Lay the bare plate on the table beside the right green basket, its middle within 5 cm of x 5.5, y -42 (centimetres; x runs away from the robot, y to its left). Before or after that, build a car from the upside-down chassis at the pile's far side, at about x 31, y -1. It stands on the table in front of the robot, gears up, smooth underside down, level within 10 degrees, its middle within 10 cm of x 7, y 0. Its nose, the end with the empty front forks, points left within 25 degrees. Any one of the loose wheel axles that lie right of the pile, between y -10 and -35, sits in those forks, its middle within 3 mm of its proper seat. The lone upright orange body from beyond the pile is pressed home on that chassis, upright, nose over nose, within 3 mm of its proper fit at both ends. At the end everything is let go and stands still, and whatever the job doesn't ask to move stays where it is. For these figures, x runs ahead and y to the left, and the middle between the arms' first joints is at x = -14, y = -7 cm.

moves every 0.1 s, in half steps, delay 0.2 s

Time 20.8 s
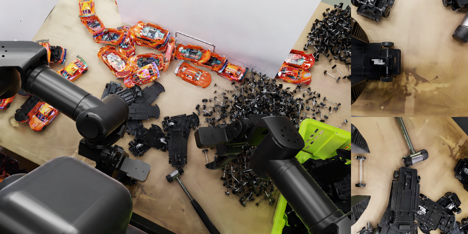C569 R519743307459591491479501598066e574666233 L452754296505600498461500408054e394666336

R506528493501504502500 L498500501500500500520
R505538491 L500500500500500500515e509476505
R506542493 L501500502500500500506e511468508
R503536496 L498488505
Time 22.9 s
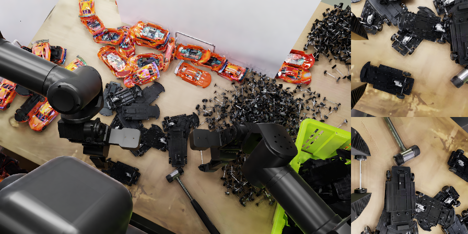C569 R513743305457590497496501600057e574667231 L448734308511599502493503400066e378645335

R413480488501524502490e475548532 L503482558503458492500
R391482494503538501490e448584559 L512482574500440487500
R354482484503526505490 L517486594504430485500
R360490488502518504490 L524492590504430485500
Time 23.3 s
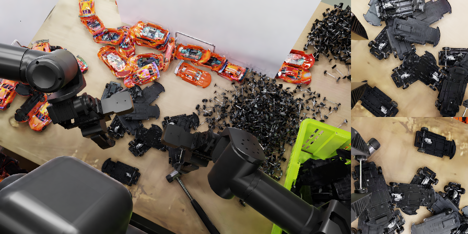C569 R495738304459591510526500597057e570672237 L447727322517598509530503405066e365643330

R361500490500510504490 L525496586502430486500
R363506495e408510605 L524498584502430486500
R359510495e398510598 L524498584502432486500
R353518492e381522586 L526498583501432484500
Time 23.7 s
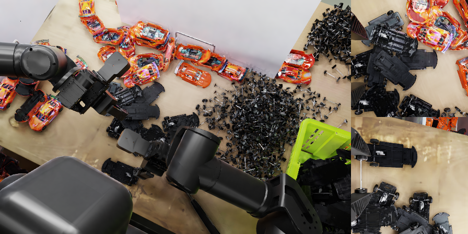C569 R468737301458589516536501593057e553687254 L453724342520596522574500433066e361645327

R386534492e408522554 L526498579502438486500e520526510
R432550492 L523498569501446488500e526526514
R479550497 L519500546500462491500
R489540492e507488506 L513498532501476493500
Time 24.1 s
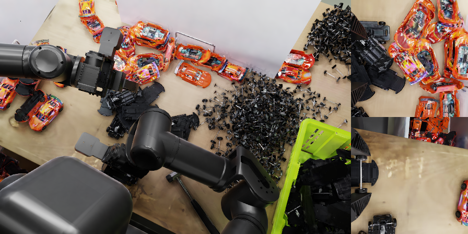C569 R444742300458589517537500593057e537689267 L457724358516593532596492474066e363649329

R501522497e512482507 L505500515501488497500
R507508501 L503500505
hold
hold
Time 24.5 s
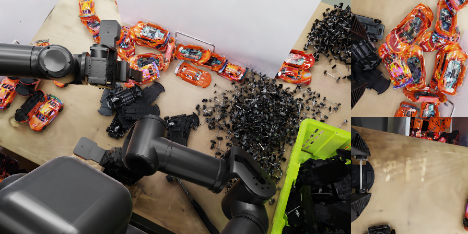C569 R441749299458589516537501593057e536689268 L459723364514593535599489489066e366651330

hold
hold
hold
hold
R506508504502504499490
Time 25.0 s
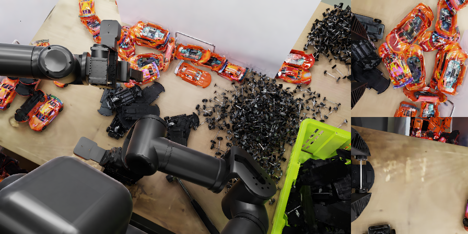C569 R441749299458589516537501593057e536689268 L459723364514593535599489489066e367651331

R511514504
R506516499e514480507
R501512497e513470514
R504512500
R501512497
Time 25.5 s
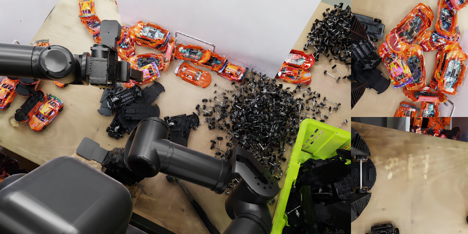C569 R442751300459589517538500592057e538688267 L459724364514593535599489489066e367651331

R499506498
Re501490506
Re501490506
hold
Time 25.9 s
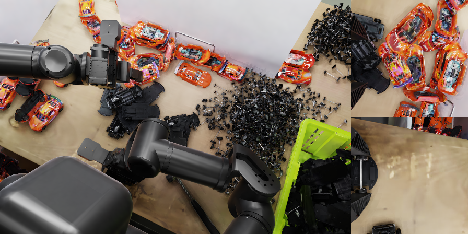C569 R443753300459590517538500592057e539686268 L459724364514593535599489489066e367651331

hold
hold
hold
R500502500498502501514
R500500500500502500514
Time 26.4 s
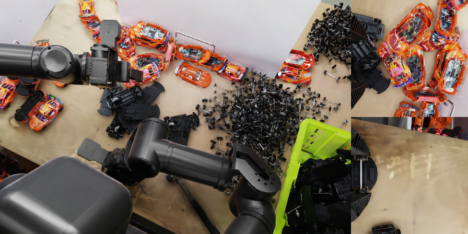C569 R443753300459590517538500592057e539685269 L459724364514593535599489489066e367651331

R500500500500500500511
R499500498500500500505
hold
hold
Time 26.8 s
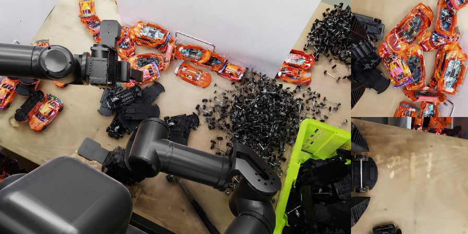C569 R443753300459590517539500592069e539685269 L459724364514593535599489489066e367651331

hold
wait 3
R498482501
R500462500
R507450506504486498500
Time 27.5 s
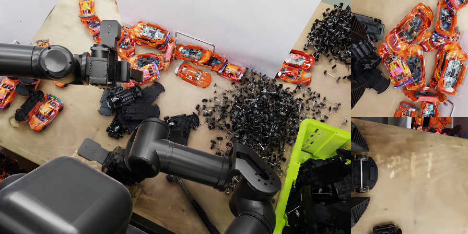C569 R443752300459590517539500592070e539684269 L459724364514593535599489489066e367651331

R518450509506474495500e518420534
R536460512510456489500e527392534
R553478510514438482500
R560484505515432480500 L516502506494490496500
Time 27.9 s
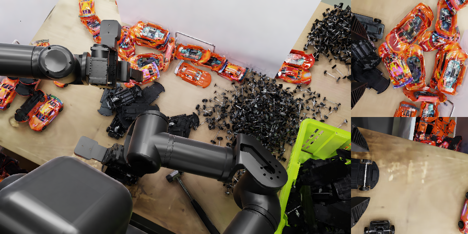C569 R445744300459590513525498597070e541674273 L459724364514593535599489489066e367651331

R563484502517430479500 L533506509488480493500
R566486504515430480500 L565512516476462487500e567506526
R566486504515430480500 L590518522467446482500e593522529
R568486508514432478500e516432482 L603518527467440482500
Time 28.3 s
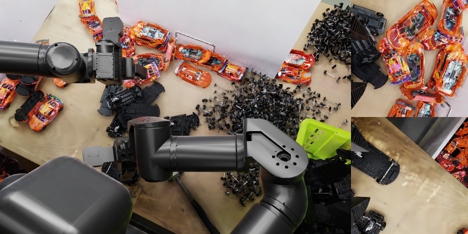C569 R454739301465594503474487596070e547650275 L464724365514594530599485502066e373652333

R566486509514432478500e515450480 L605522526463436482500
R571492515514432482500 L605522526462436480500e611572501
R579494523514432482500 L607522530461436478500e611580488
R595504537513434481500 L607530521459436477500
